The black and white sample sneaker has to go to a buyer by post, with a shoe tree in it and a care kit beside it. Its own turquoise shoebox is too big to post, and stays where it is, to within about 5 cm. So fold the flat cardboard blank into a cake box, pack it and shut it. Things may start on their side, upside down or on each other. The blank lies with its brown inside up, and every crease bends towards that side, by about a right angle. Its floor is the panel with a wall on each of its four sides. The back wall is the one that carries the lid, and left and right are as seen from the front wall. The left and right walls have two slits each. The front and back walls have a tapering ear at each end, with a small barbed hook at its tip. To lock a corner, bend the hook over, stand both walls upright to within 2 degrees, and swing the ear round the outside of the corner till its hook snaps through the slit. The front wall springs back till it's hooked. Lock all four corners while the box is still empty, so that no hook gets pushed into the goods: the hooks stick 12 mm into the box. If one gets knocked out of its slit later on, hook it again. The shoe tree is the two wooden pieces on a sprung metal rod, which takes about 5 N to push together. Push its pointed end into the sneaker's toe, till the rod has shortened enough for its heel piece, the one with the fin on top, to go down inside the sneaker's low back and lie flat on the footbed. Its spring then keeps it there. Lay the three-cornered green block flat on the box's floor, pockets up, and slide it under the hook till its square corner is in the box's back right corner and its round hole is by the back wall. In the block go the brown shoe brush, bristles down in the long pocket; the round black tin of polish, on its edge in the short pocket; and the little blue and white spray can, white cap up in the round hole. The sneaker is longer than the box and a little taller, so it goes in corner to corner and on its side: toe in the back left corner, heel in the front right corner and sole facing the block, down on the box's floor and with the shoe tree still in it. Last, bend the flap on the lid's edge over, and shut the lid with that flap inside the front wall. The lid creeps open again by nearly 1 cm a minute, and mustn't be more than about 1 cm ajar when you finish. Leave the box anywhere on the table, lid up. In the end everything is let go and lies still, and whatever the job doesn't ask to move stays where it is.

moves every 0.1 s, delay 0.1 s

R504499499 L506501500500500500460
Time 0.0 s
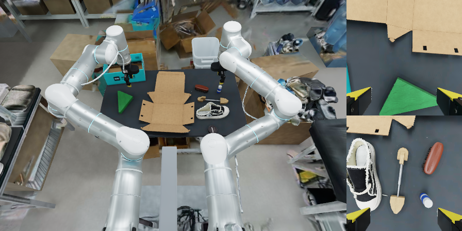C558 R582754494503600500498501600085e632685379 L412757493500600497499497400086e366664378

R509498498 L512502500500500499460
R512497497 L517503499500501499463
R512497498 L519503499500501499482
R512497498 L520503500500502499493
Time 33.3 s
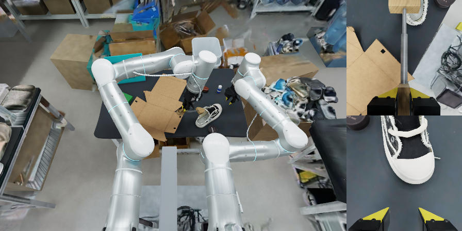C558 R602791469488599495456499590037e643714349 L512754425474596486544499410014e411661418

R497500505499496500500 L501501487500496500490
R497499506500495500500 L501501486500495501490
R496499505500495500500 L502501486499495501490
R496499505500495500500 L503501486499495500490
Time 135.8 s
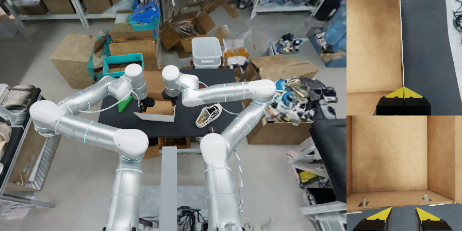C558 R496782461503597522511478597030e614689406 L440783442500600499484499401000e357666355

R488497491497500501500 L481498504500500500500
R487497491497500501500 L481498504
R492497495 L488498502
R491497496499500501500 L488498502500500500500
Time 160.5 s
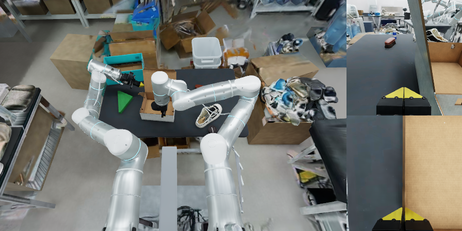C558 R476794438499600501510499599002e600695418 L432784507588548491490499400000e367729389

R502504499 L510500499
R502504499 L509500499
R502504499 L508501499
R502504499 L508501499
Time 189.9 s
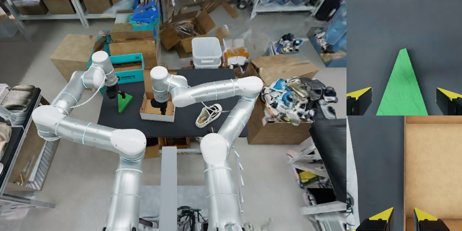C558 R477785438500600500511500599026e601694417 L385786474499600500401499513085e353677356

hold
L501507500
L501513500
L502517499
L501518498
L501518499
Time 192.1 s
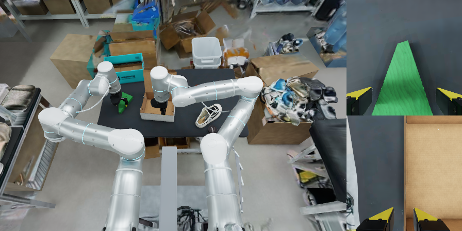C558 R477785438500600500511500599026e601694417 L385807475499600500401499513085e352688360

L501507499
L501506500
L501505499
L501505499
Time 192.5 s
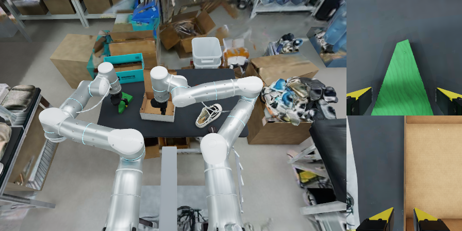C558 R477785438500600500511500599026e601694417 L385808475499600500401499513085e352689361

L501505499
L501505499
L501505500
L501505500
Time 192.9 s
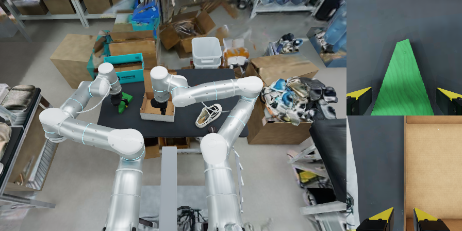C558 R477785438500600500511500599026e601694417 L385810475499600500401499513085e352690361

L501506499
L500506499
L500505499
L501505499
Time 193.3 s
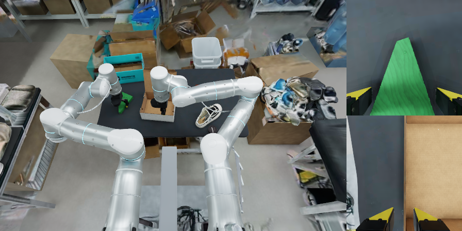C558 R477785438500600500511500599026e601694417 L385811475499600500401499513085e352690361

L501505499
L501505499
L501504499
L501503500
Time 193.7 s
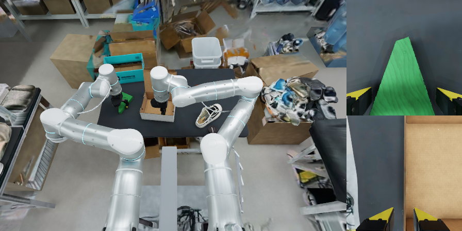C558 R477785438500600500511500599026e601694417 L385812475499600500401499513085e351691361

L501502500
hold
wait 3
L500500500500501500460
L500500500500501500460
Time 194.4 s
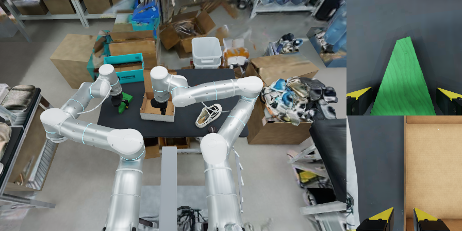C558 R477785438500600500511500599026e601694417 L385812475499600500401499513078e352691361

L500500500500500500460
L500500500500500500460
L500500500500500500460
L500500500500500500460
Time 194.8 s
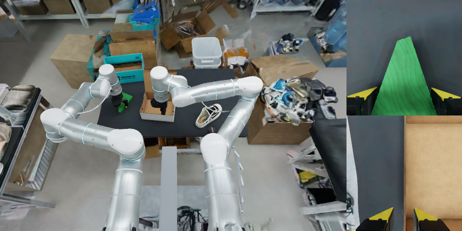C558 R477785438500600500511500599026e602695417 L385812475499600500401499514069e352691361

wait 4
R499498502500500502500 L500494500
R498496503500501505500 L500488500
R500496504500502506500 L500483500
R502498502499501506500 L501481501
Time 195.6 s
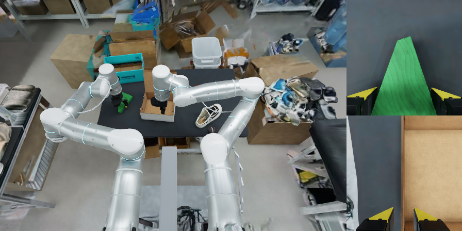C558 R475783439495600501512500599026e604695415 L385811474499600500401499514069e352690361

R501498502499501506500 L501481501
R502499502500502505500 L501484501
R502499501500501504500 L501484501
R501499500499501504500 L501483500500499499490
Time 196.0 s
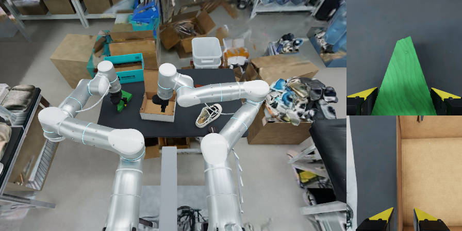C558 R475781441486599501514501599026e609696411 L385805474499600500401499514069e352687360

R500499501499501504500 L501482501
R501499501499501504500 L500481502501499498490
R501499500499501505500 L501481501
R500498501500501505500 L500481501
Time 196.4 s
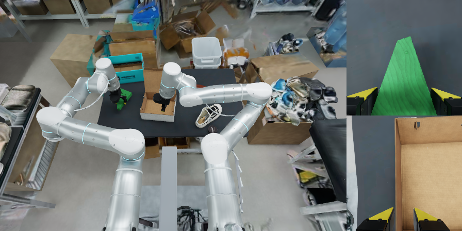C558 R475780442480598500515503599026e613698408 L386799474501600500401501513069e352684359

R501499501500501504500 L501481501500499499490
R501500499499501503500 L502486501
R501500500499501503500 L500486501501499499490
R500499500499500504500 L501484500
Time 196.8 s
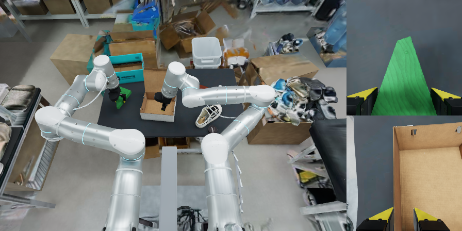C558 R474778443474597501517504599026e616699405 L386794475502600500401502512069e352682358

R500499500499501504500 L501481500501498499490
R500499500499501504500 L502481501
R500499500500501504500 L501482501
R500499501500501504500 L501481501500499499490
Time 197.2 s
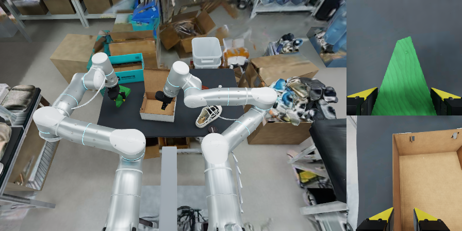C558 R474777444468595500517506598026e618701403 L387789474503600500401503510069e353680357

R500500500499501504500 L501481501
R500499500499501504500 L500482502501498499490
R500499500499501504500 L501482501
R500499500499501505500 L502482500500499499490
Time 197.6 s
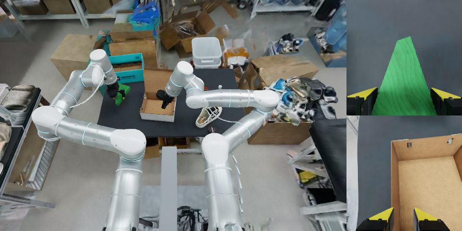C558 R473776445462592501519507598026e621703399 L387782475504600500400504508069e353677356

R500499501499501505500 L504481501
R501500501499501504500e506502493 L504481502501499499490
R500499500499501504500e505501494 L504481502501498499490
R500499500499501504500 L503482500
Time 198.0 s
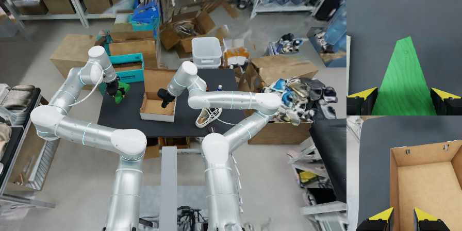C558 R473774446455589501519509598026e624706396 L389776475505600500400505507069e354675355

R499499500499500504500 L504482501500499499490
R499499500499500504500 L504483501
R499499501499501505500 L505484502501498498490
R500498501499501505500 L507484502501497498490
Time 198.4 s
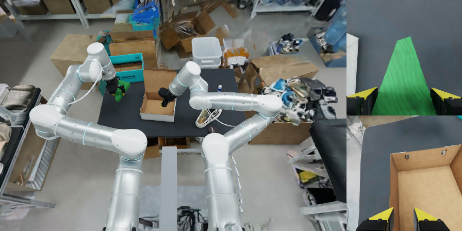C558 R472773447450586501519511598026e626708394 L391771475507600499400507505069e354672355

R500499500498501505500 L508484501500497498490
R499498501498501506500 L510484500
R499498501499501506500 L510484501501499498490
R500498501499502505500 L510484501500498498490
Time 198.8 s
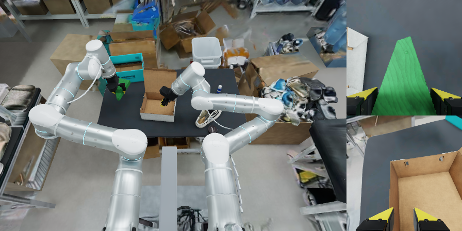C558 R472771449443582500520514597026e628712390 L394766475509600500400509502069e355671354

R500500499499501503500 L506488500
R498496502498501508500 L507489502500494495490
R496491505498502513500 L509490501499490490490
R500495506497503511500 L504492501499491492490
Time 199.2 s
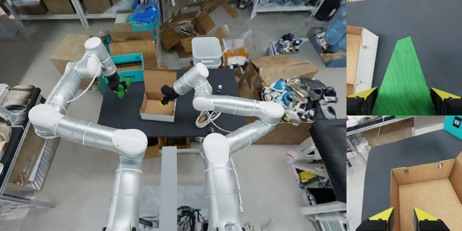C558 R471768450434575501520517597026e629717387 L398762475515599499401515495069e355671354

R500497505497502511500 L502492501499490492490
R497493507497502513500 L508491500498489490490
R499495506497503510500 L505493500498491492490
R500495508497503511500 L504493501497491492490
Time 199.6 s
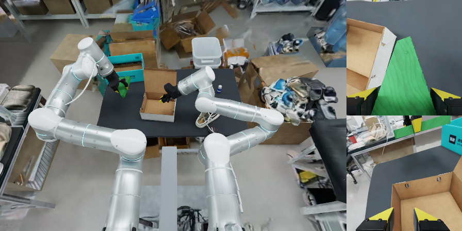C558 R469764453422563500519523595026e631726381 L401759475527596500406527481069e353675353

R498492508497502514500 L508492500496489490490
R500496508496502511500 L505494501497491492490
R500495508496502510500 L505495500497492493490
R498491509497502513500 L508493500496490491490
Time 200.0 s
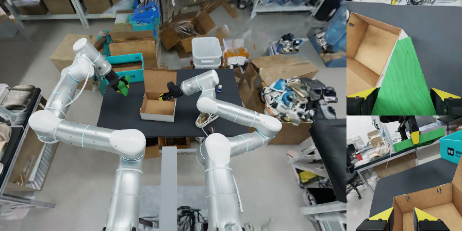C558 R468761455413549500516529594026e630736376 L404757476539592500413536467069e352679352

R499493509497502511500 L507494500497492492490
R500495509496502511500 L506496500496492492490
R498491510496501514500 L509494500494490490490
R500494509496501511500 L507496500495492492490
